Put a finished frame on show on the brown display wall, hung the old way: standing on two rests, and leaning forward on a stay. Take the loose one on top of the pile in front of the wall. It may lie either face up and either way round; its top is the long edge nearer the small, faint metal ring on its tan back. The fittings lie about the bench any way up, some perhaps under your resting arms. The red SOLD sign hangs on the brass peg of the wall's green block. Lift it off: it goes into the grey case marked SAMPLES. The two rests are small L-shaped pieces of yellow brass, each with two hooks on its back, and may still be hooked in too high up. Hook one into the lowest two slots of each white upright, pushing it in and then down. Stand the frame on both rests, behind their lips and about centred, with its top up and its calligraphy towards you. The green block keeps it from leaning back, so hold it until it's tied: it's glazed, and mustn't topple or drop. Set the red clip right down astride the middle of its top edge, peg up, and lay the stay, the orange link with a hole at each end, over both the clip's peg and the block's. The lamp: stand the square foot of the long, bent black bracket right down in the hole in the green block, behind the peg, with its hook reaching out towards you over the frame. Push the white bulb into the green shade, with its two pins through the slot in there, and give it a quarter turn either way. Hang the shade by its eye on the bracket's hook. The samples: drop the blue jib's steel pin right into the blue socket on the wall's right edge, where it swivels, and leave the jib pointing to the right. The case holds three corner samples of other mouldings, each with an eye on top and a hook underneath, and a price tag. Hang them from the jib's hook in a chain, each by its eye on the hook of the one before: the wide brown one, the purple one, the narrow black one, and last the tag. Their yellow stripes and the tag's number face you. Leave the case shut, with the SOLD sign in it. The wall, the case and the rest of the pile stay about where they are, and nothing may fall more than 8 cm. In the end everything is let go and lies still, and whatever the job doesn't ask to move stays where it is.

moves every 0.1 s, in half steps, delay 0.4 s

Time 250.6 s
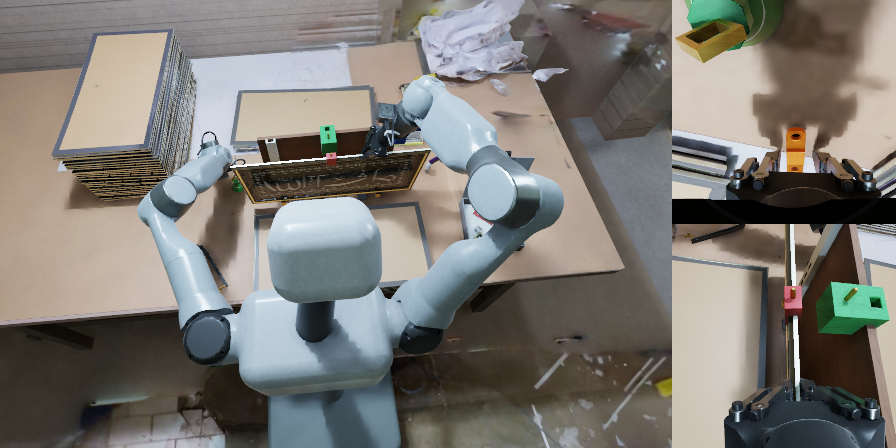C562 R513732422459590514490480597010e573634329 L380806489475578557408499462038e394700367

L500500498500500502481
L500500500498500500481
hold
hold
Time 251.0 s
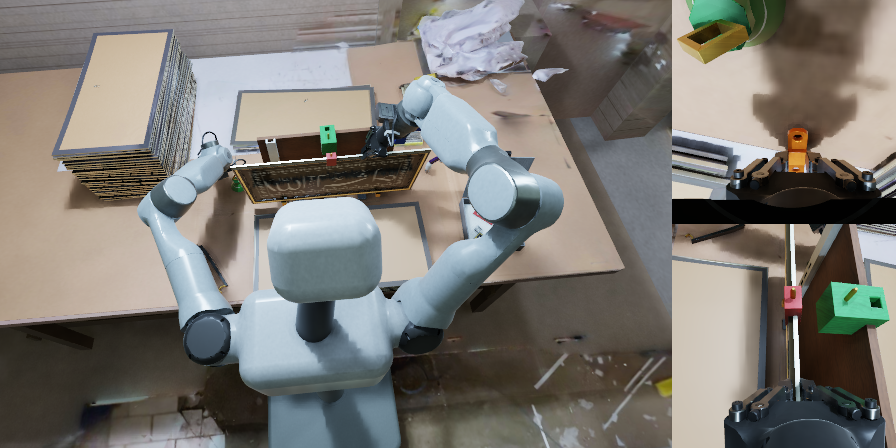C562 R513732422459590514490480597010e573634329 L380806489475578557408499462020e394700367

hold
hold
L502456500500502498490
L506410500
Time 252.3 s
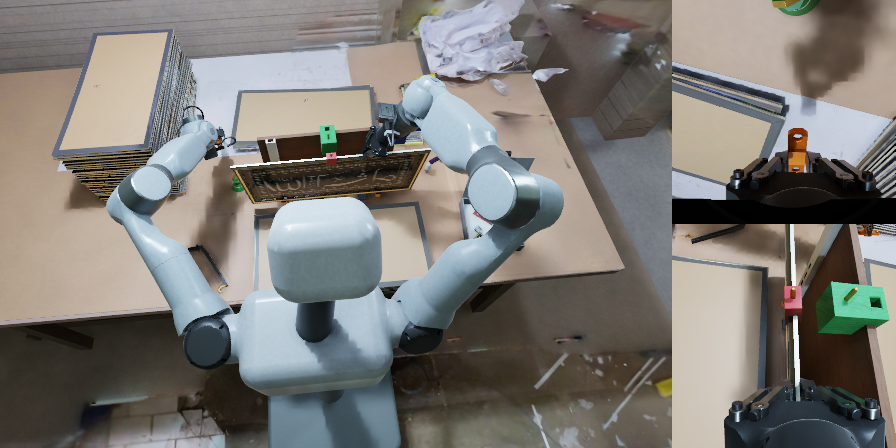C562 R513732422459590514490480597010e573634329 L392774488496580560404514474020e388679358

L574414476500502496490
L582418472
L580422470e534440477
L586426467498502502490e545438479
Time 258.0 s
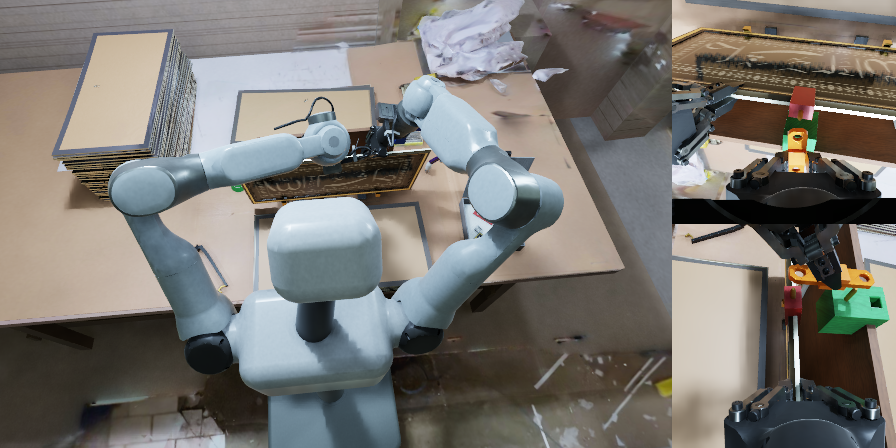C562 R513732422459590514490480597010e573634329 L496711429504577563401513490020e412642342

L500504500
L500504500
hold
hold
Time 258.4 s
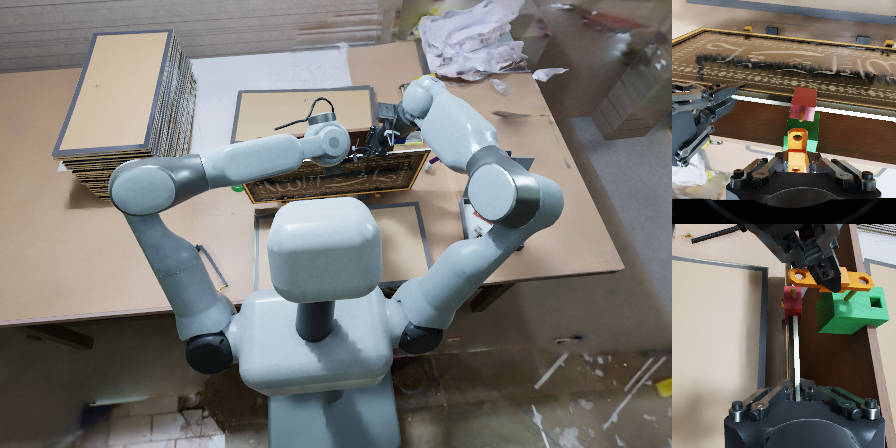C562 R513732422459590514490480597010e573634329 L496712429504577563401513490020e412643343

L500506500
L500510500
L500512500
L500508500
L500508500
L500508500e493512513
L500512498e493514515
L502508498
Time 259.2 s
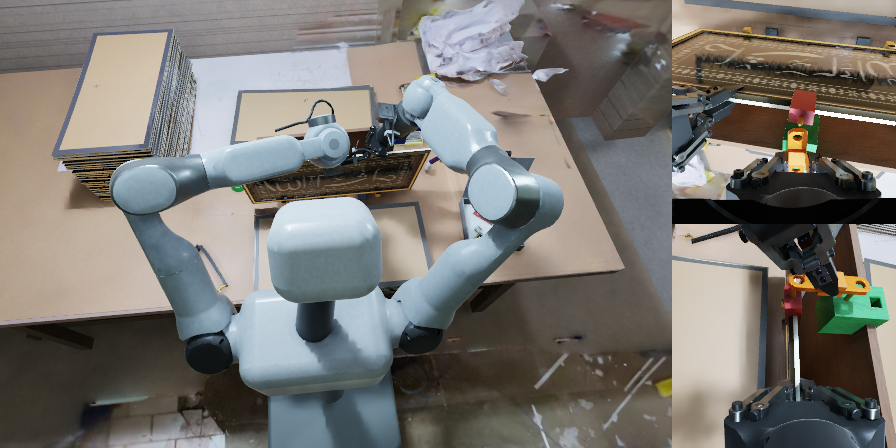C562 R513732422459590514490480597010e573634329 L496713429504578563401514490020e412643343

L502506498
L500506498
L500508498
L500506500
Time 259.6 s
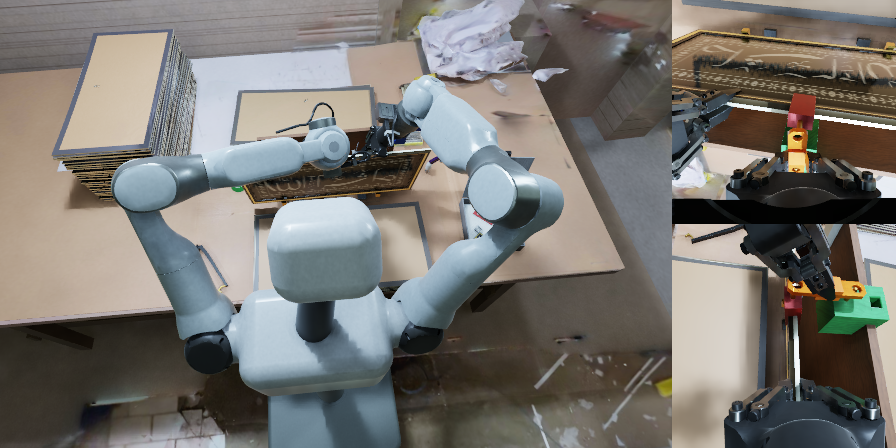C562 R513732422459590514490480597010e573634329 L496715430504578563401513490020e412645345

L500508500
L500510500
L500512500e495512510
L500508500e493512511
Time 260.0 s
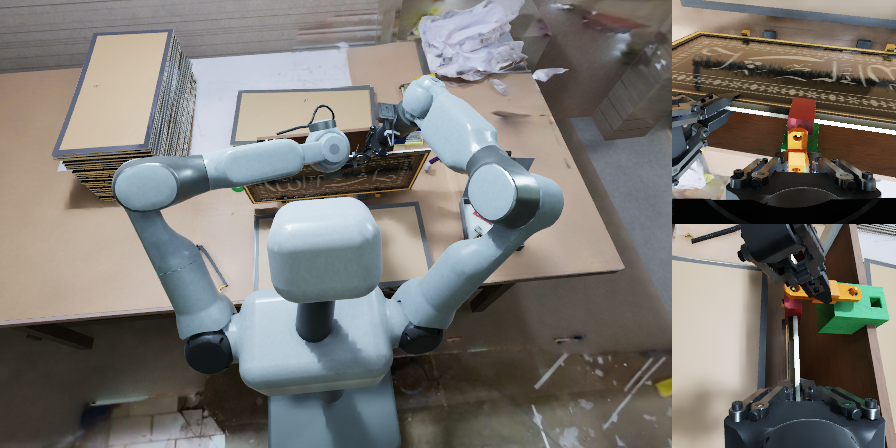C562 R513732422459590514490480597010e573634329 L496717429504578563401513490020e412645346

L500502498
L500498498
hold
hold
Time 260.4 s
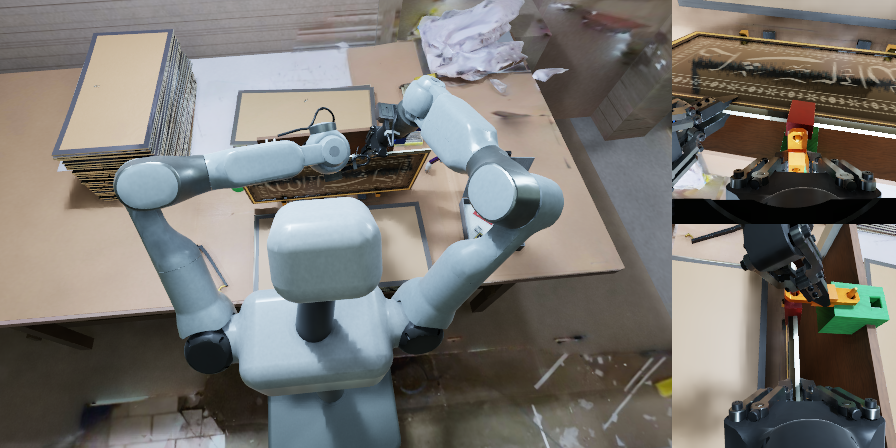C562 R513732422459590514490480597010e573634329 L496719430504577563401513490020e412646347

L500498498502500500514
L500500500502500500512
L500500500500500500510
hold
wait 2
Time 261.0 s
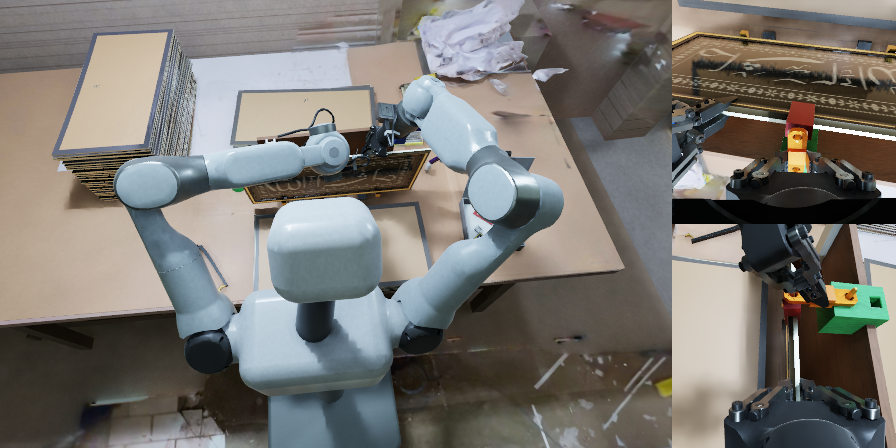C562 R513732422459590514490480597010e573634329 L496719429504577563401513490025e411647347

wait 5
R500500500502500500530 L500490494
R500500500502500500530 L501482490
R496496498500500502524 L501474488
R494494500500500502507 L499476488
R496494500 L498484494
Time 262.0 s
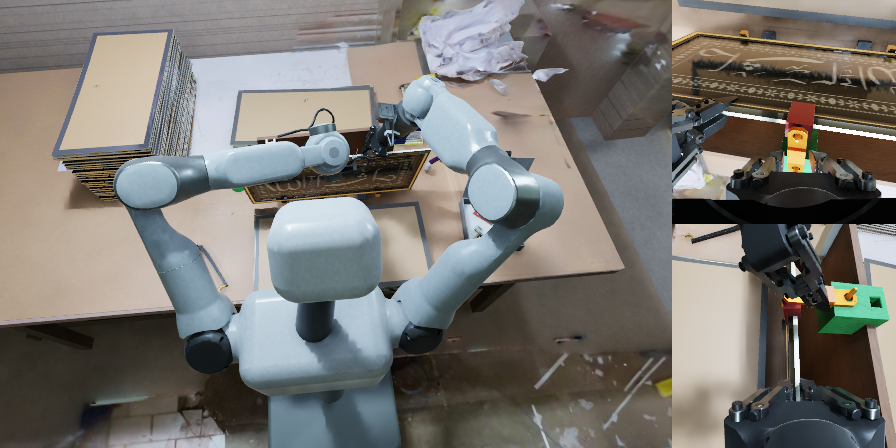C562 R514732422459590514490480597012e573634329 L496719429504577563401514490031e411647347

R498488498502500498500 L498490496
R500482494502500494500 L498492496
R500482494501500492500 L500490496
R500482496502500494500 L500492496
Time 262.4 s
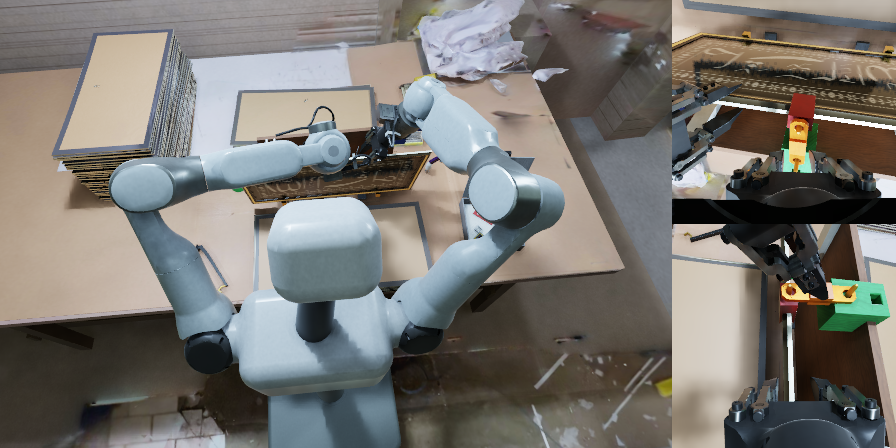C562 R514733422459590515490480597039e573634328 L497715427504577563401514490031e411645345

R500484496502500494500 L500492496
R500486496 L498492496
R500488496502500496500 L498494498
R502490498 L500494498e503490488
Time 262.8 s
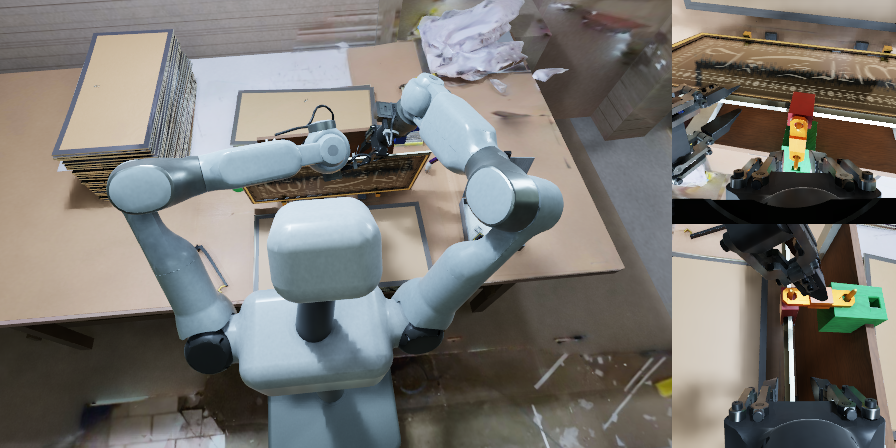C562 R514730421463591515490480597039e571632326 L496713426504577563401514490031e410645344

R500490498500500496500 L500494498e503490488
R500490498500500494500 L498494500
R500490498 L498498500
R500490496502500496500 L498498498
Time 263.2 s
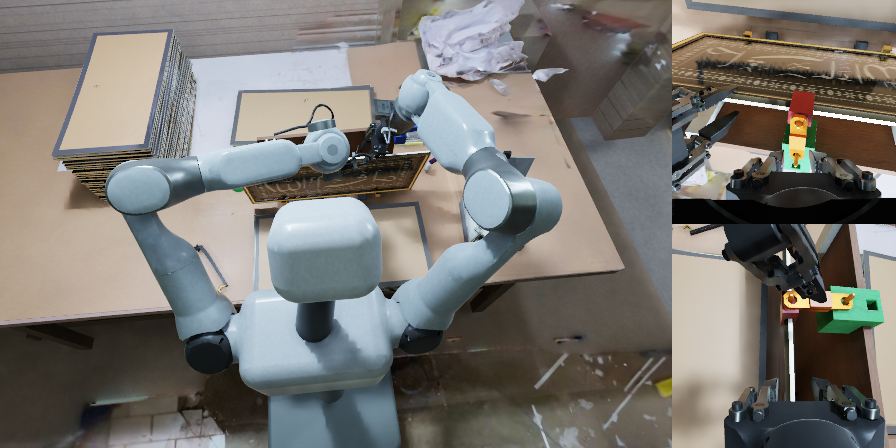C562 R515727421465592516490479597039e569631324 L496712425504577563401514490031e410644344

R502490498 L498496498
R500490496500500496500e506500496 L498496498
R500490496500502496500 L498496498
R498488498502500498500 L500494498
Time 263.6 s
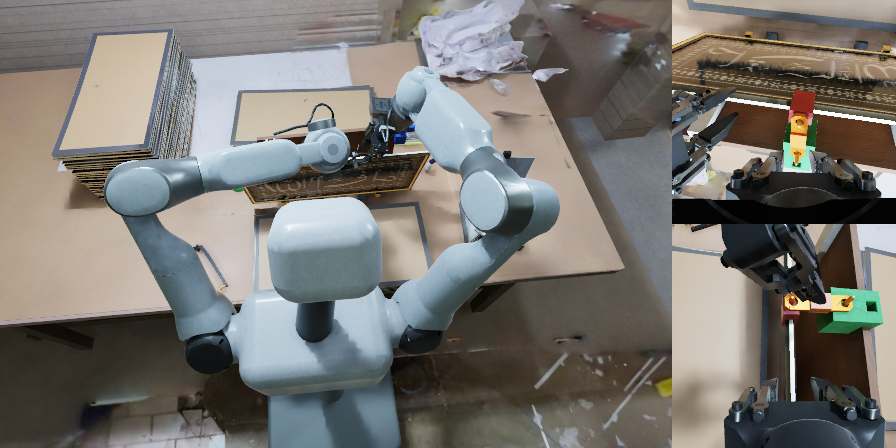C562 R515726420468593516490479597039e568630324 L497711425504577563401514490031e411643342

R500490498 L500494498
R500492496500500496500 L500494498
R500494498
R498496500
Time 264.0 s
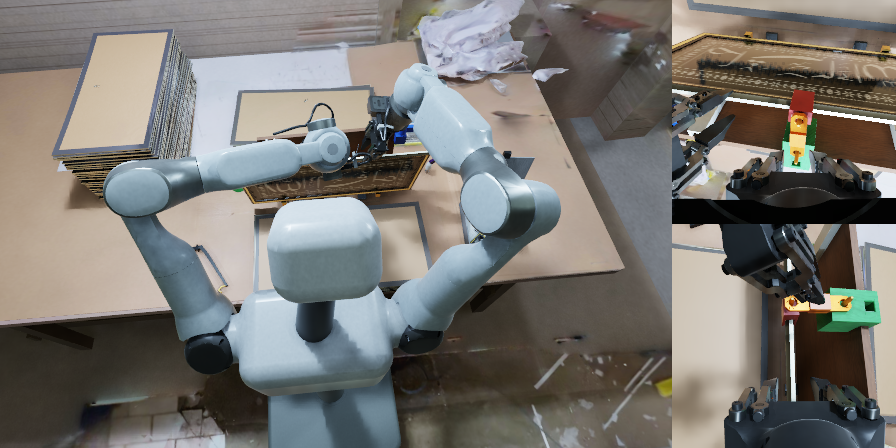C562 R515724420470594517490480597039e568630323 L496710425504577563401514490031e411643342

hold
hold
hold
hold
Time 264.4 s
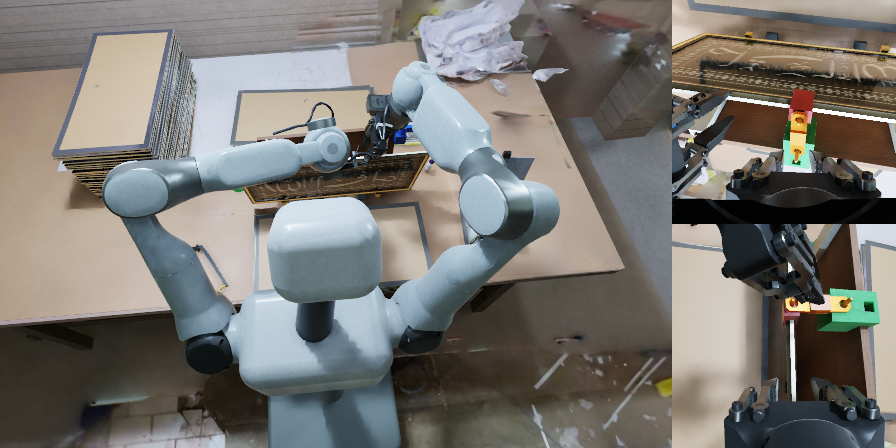C562 R516723419472594517490480597039e567629322 L496710424504577563401514490031e410643341

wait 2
L475506484496498500500
L449512468492494499500
L441514460492492499500
L443522462492494501500e467486460
L441528464490494503500e471484456
L437530469490492503500
L440534470492492501500
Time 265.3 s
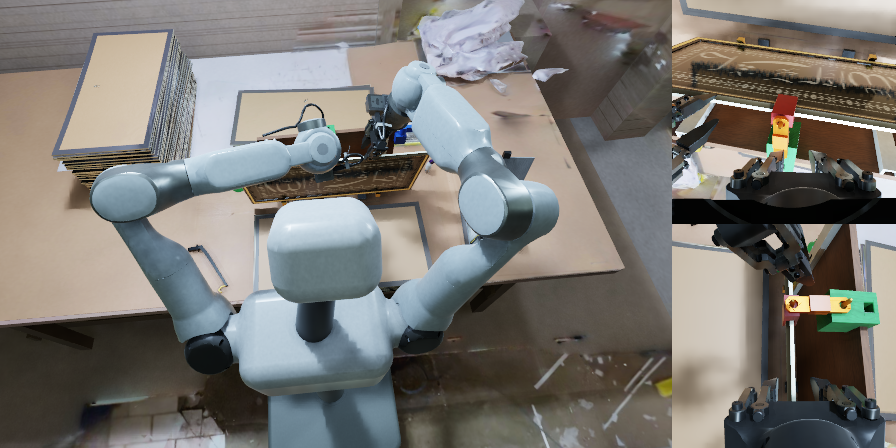C562 R515722419472595517490480597039e567629322 L490711420503579561402514486031e405643339

L440538470492494501500e469496464
L441540468490494501500e475492462
L442540472492494503500
L444544474492494503500
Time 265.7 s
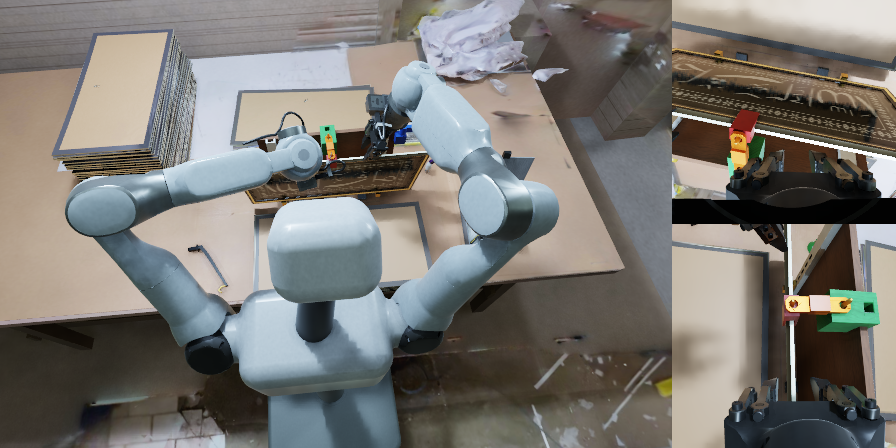C562 R515722419472595517490480597039e567629322 L478715414500583555403513480031e398642332

L444546474492494501500
L442546476492494501500e474504474
L444546476492494501500e478502472
L444546474492494501500
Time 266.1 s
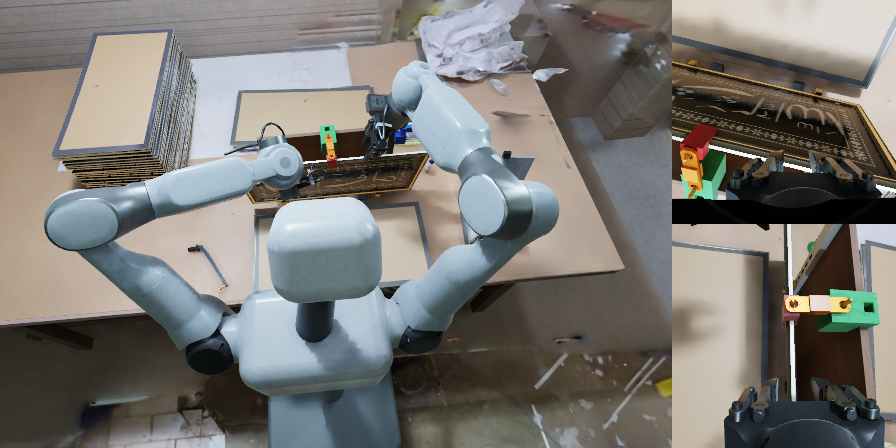C562 R515722419472595517490480597039e567629322 L466723408497586550404511475031e391642326

L446550476490494501500
L448552478492494501500
L448552478492494501500
L448554476492494501500e479512486
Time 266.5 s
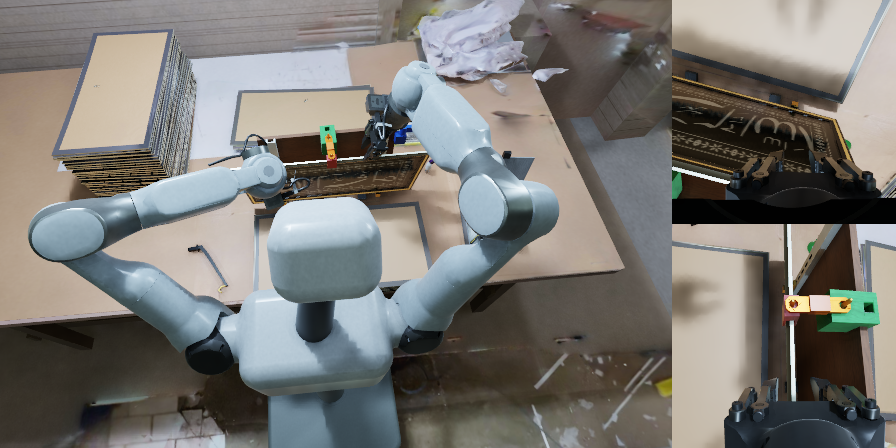C562 R515722419472595517490480597039e567629322 L454732403495589545405510470031e384644321

L448554478492494501500e481512485
L448552478492494501500
L450552480492494501500
L452554480492496501500
